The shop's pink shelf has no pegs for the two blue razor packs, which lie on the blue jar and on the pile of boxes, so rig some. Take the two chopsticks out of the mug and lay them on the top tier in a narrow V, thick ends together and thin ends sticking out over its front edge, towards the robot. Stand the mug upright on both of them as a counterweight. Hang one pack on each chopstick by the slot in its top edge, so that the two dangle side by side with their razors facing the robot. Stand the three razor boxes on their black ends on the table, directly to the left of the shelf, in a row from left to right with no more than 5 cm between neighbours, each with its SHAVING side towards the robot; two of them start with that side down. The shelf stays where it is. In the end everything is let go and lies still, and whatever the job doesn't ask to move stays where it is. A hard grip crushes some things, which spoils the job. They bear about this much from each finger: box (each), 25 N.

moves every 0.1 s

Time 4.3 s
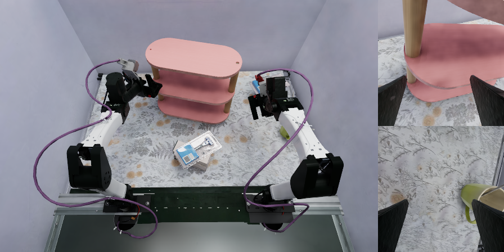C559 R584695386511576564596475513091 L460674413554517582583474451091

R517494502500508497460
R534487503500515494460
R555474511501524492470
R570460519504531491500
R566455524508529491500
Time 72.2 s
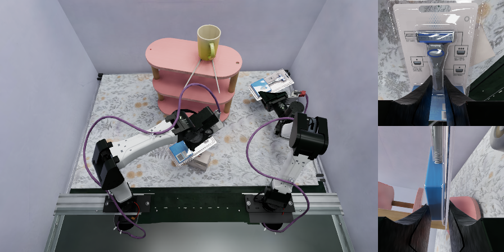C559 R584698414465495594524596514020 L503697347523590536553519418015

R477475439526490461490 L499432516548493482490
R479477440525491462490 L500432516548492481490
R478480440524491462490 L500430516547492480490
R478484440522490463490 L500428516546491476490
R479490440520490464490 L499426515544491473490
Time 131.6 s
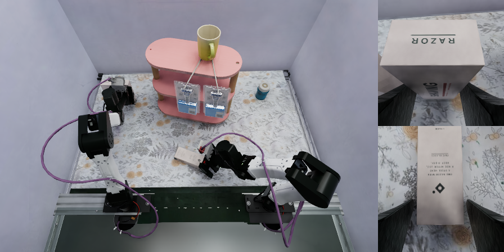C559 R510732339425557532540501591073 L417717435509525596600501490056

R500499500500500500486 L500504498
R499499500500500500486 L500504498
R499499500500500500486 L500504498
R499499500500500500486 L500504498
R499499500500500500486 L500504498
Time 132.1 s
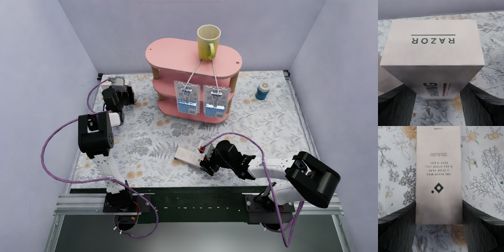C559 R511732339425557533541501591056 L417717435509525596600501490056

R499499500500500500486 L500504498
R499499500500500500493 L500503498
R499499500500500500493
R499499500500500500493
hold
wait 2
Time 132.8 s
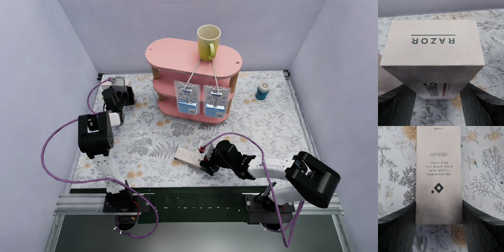C559 R511732339425557533541501591055 L417718435509526596600500490056

L501500499500500500518
L501500500500500500518
L501498501501500499516
L499484508506500500500
L498477512509500500500
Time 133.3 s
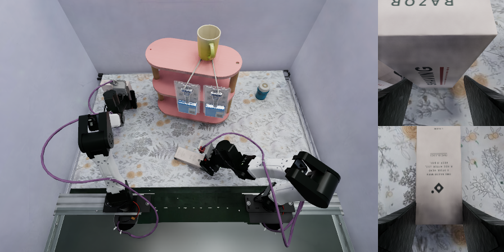C559 R511732339425557532541501591055 L417724431509534593600499490073

L499477512509500500500
L499477511509500500500
L499479511508500501500
L499482509507500500500
L500489505504500500500
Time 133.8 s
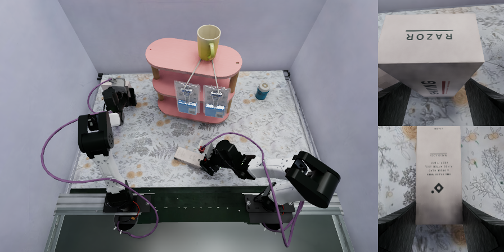C559 R510732339425557532541501591055 L417719434509528596600501490073

L500496502
hold
L500502499
L500502499
L501502499
L501502499
L501502499
L500502499
L500502499
L500502499
L500502499
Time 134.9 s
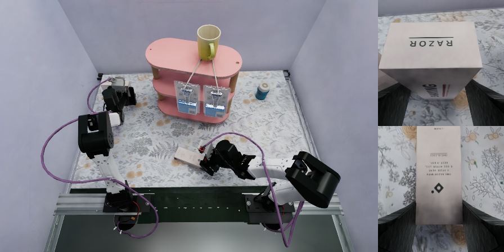C559 R510732339425557532541501591055 L417718435509527596600500491073

hold
hold
hold
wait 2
R508498494496500496490 L501497492
R515496488492500492490 L501494483501501500500
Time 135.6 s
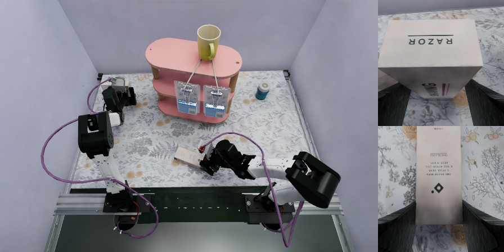C559 R511732339425558532541502591055 L417719434509527596600500490073

R516480485489503492490 L499489469
R514467484487506494490 L498485458502501501500
R507451483481513501490 L498477452505499504500
R503443482475520506490 L499472450509498507500
R502440478469524509490 L510469444512497511517
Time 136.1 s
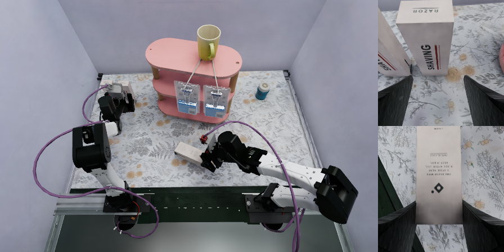C559 R511712336427560531549516585055 L418712418510525596599501490075

R500440475466527510490 L519466440514497515517
R498439474466527511490 L525468437514496517513
R497439474466527511490 L530470436513497517500
R497441478467526512490 L525475436511495518500
R497443481467526513490 L519482435508492519500
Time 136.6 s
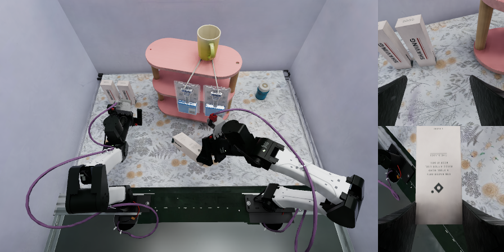C559 R508685330425557532564551558055 L432696394509507599598520490090

R496448484467526514490 L515485435507490520500
R496451485467525515490 L512490435505488521500
R495457488467524515490 L508487436506486522500
R495461491467524516490 L506484438507484522500
R495466493468523515490 L507480440508485520500
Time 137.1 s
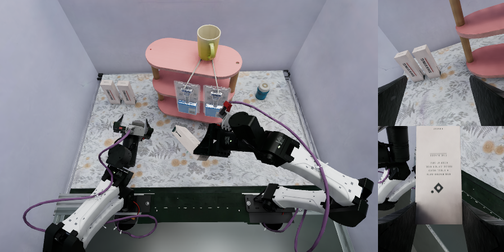C559 R506667326422554533562576522055 L444678370510484598593535497090

R495469494469522515490 L509478442509486519500
R496474496475519512490 L515485446506491520500
R496478497480515511490 L520487449505495520500
R497484499487510507490 L530492451505501525500
R498489499492507505490 L541497453506506530500
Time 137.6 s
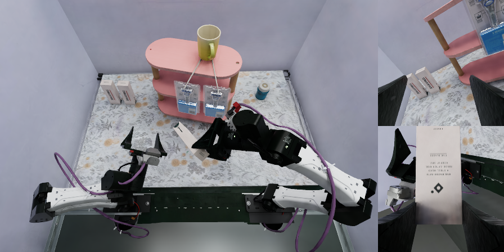C559 R505657324421551534550586487055 L463664344527469591585553493090

R498492500497504503490 L554505452508510538500
R498495500 L560506450511514540500
R499497501 L552502455510513534500
R499497502 L545497461509512527500
R499497501 L530496474505508517500
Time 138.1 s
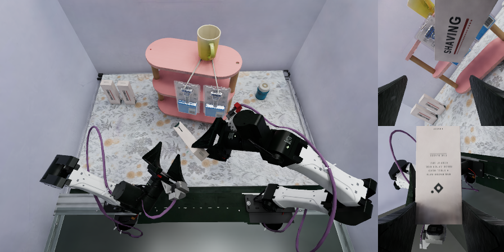C559 R505656324421551535549586484055 L485663325557475578557580484090

R499497501 L522500482504505513500
R499497501 L514506490503502511500
R499497501 L510509494503500509500
R499497501 L507510496502499508500
R499497501 L506509497502499507500
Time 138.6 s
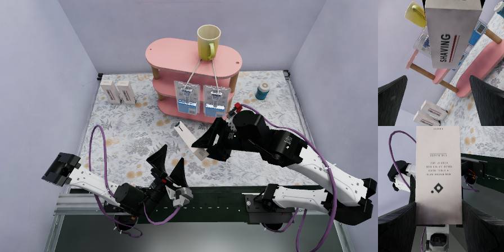C559 R505656324422551536549586483055 L488662322561477576552584484090

R499497500 L504507498502499506500
R499497500 L503506498502500505500
R499497500 L503506498501500505500
R499497500 L503506498501500504500
R499498500 L502505499501500503500
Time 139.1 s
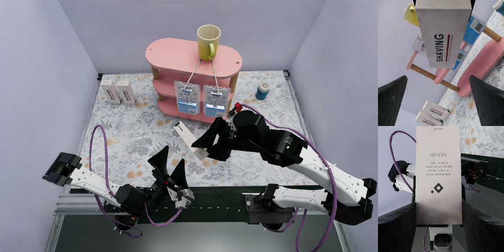C559 R505656324422551536548586483055 L489663321562478576549586485090

L502503500
hold
hold
hold
hold
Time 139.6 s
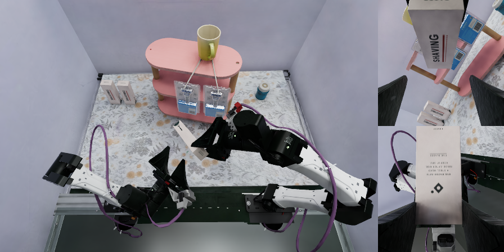C559 R504655324421550536548586484055 L490663321562479576548586485090

L509503502501503502500
L519505504501507503500
L524500510501507502500
L525493516500507500500
L522486517499506497500
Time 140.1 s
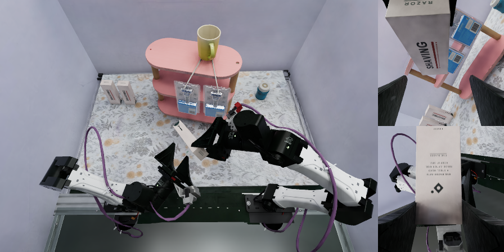C559 R504655324421550536548586484055 L494665326564481575544589486090

L520484517499505495500
L518486515499504495500
L517487514499503495500
L515488512499503496500
L512487511500502496500
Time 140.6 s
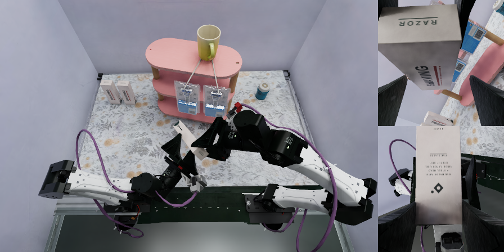C559 R504655324421550536548586484055 L499662333564481575544588485090

L508487508500501495500
L506488506500501495500
L503490504499501495493
L501489503499500495493
L500489502499500495487
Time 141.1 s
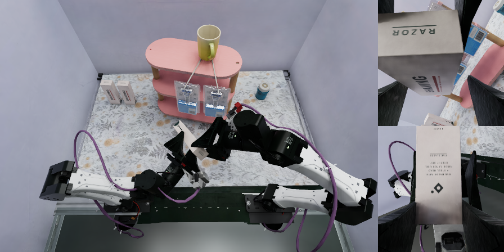C559 R504655324421550536548586484055 L500662334564481575544589485083

L500489501500500495491
L500490501500500495494
L500490501499500495500
L500490501500500495500
L500490501500500495500
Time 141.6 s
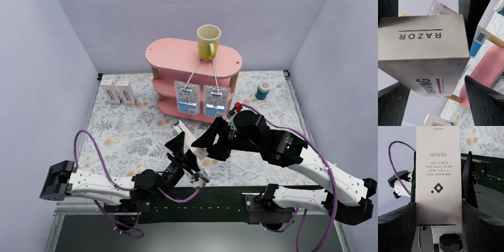C559 R504655324421550536548586484055 L501661334563480575545588485076

L500493501500500496500
L500495501
L499496500
L500498500
hold
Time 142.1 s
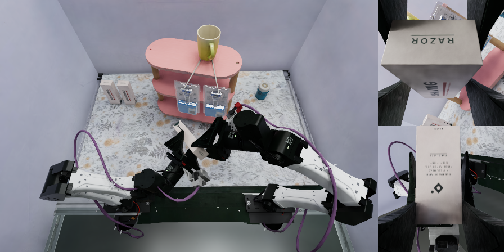C559 R504655324421550536548586484055 L501659335563478575548587485076

L500500500500501500493
L500500500500501500493
L500500500500500500486
L499501500500500501486
L499501500500500501486
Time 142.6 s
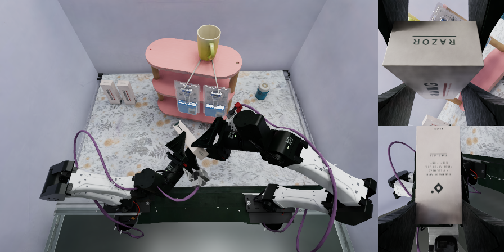C559 R504655324421550536547587484055 L501659335563478575548586485058

L499501500500500501486
L499500499500500501486
L499501500500500501493
L499501500500500501493
L499501500500500501493
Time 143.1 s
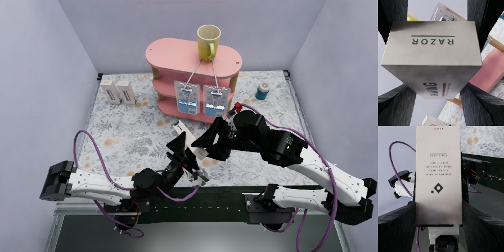C559 R504655324421550536547587484055 L501659335563478574548586485056

hold
hold
hold
R501502501
R501502501
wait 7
R500502499500499499531
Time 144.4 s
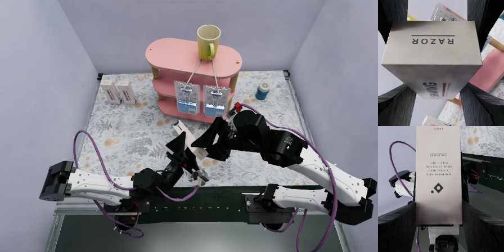C559 R504655324421550536547587484057 L501659335563478574548587485056

R500502499500499499531
R500501499500499499526
R500501499
R500501500 L500498499
L500498499
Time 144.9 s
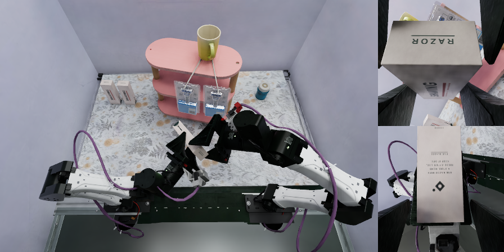C559 R504655324421550536548586484085 L501660335563480575546587485056

L500498500
L500498500
L500498499
L500498499
hold
hold
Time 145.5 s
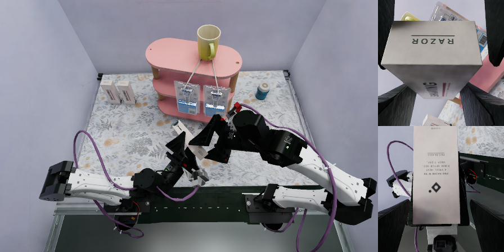C559 R504656324421551535548586484085 L500659335563478575548587485056

hold
hold
hold
R511499494499499498500
R521500487497498496500
R533492479497496496500 L502502500499501500490
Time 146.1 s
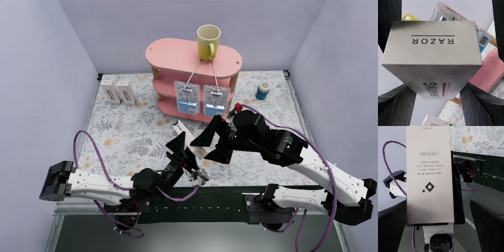C559 R506657323423554534551584482085 L500659335563478575548587485056

R540481471498493498500 L504504499498502499490
R549480465500488500500 L497512507494502496490
R553488462501483501500 L491520515489503493490
R558501466501483502500 L478531529484502489490
R558508468501483502500 L468537538481502486490
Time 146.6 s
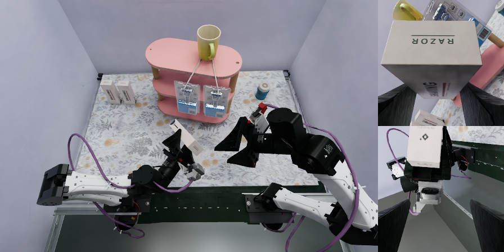C559 R526650317419551531549586488085 L495664341559480578554582479056

R549510478500489502500 L463537542480502484490
R539511484500493502500 L465538542479503484490
R525508492498496502500 L468535541480504483490
R517503498499499502500 L470534541481505483490
R506499498499498502500 L469532542482504482490
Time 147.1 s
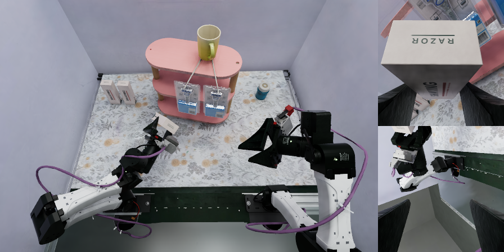C559 R542653319423551538549586485085 L474673362546485587573563473056

R500498498499497502500 L467529544483502481490
R497497496499497502500 L467528547483499480490
R497496496499498502500 L467528551483497479490
R497496495499497502500 L468532555481494477490
R497496496499498502500 L467526558482491475490
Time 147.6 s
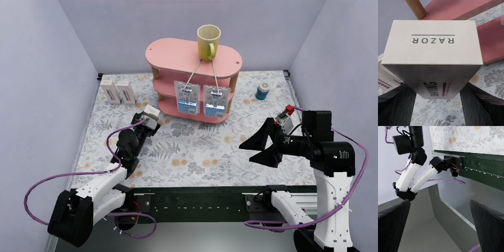C559 R542653319423551538549586485085 L455693383530505595587541471056

R497497496499498502500 L471517561483489473490
R497497496498497502500 L473510564486487472490
R498497496498498502500 L476511567486486473490
R498498496498498502500 L476516567485486475490
R498499497 L480513564488488480490
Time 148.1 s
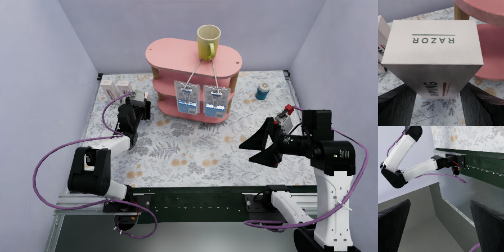C559 R542652319422550537548586485085 L443704408514523596598511483056

R499500498 L483509562492491485490
L490507554497495490490
L495506550500497495490
L498506540501499497490
L499502535502500498490
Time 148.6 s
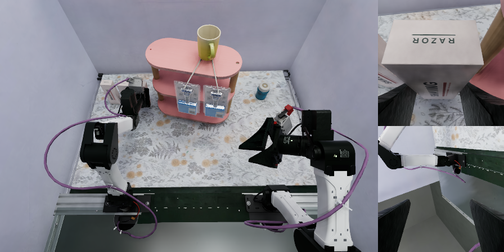C559 R541652318421550536548587485085 L440712426510529595599502489056

L499496526503500498490
L498492521504499498490
L498489514504499498490
L498488511504499498490
L498487509504499498490
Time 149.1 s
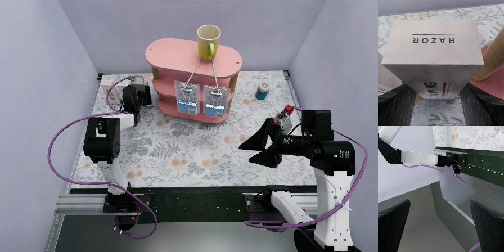C559 R541652318421550536548587485085 L440714430510530595599502489056

L498487508504499498490
L497487508504499498490
L497487508504499498490
L498488507504499498490
L498492505503500498490
L500497502
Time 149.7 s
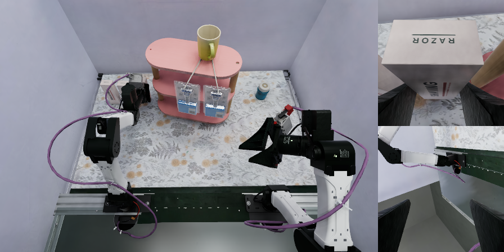C559 R541652318421550536548587485085 L440711432510527596599501490056

hold
hold
hold
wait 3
L499501501501499500490
L499502503503497500490
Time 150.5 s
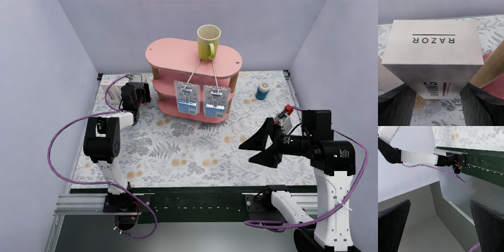C559 R541652318421550536548587485085 L440710433511526596599500489056

L499508502503497500490
L499515501501497500490
L499519498
L499521496
L500521494497498501490
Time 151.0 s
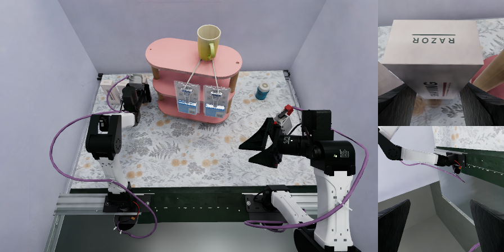C559 R541652318421550536548587485085 L440713435510522597599500490056

L500520493497498501490
L499518492496498501490
L498517492496498501490
L498515492496498501490
L499515492497499501490
L499514492497499501490
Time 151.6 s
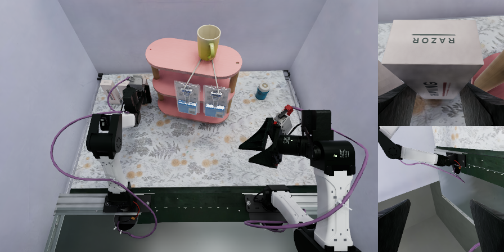C559 R541652318421550536548587485085 L439715435510523597600500490056

L499514492497499501490
L500514493496499501490
L500513493496499501490
L499512494496499501490
L499509495497499501490
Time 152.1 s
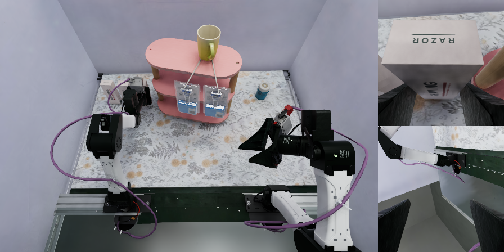C559 R541652318421550536548587485085 L439717433509524597600500491056

L499506497
L500504498
L500502499
L501502500
L501502500
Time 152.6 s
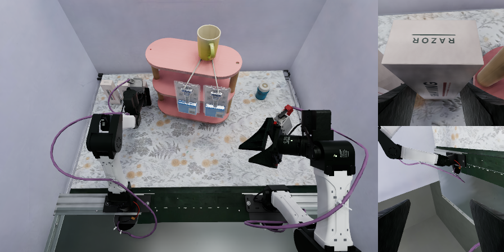C559 R541652318421550536548587485085 L439718433508526596600500492056

hold
hold
L501499500500500500518
L501500500500500500518
L501500500500500500516
